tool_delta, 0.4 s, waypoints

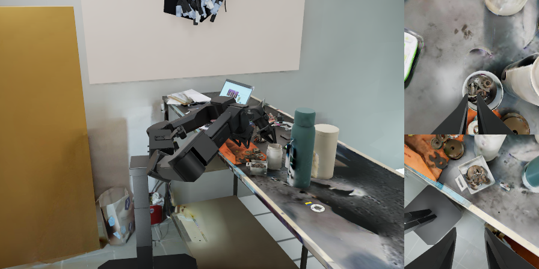R 176 592 1492, 26 90 34, 79 0 -61, 36. L 352 672 1729, 51 82 -25, -45 0 -90, 11. Base. Camera 756, 0 34 94, 100 0 0

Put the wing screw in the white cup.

R500500500500500500499 L500504510499500501493 B500500500
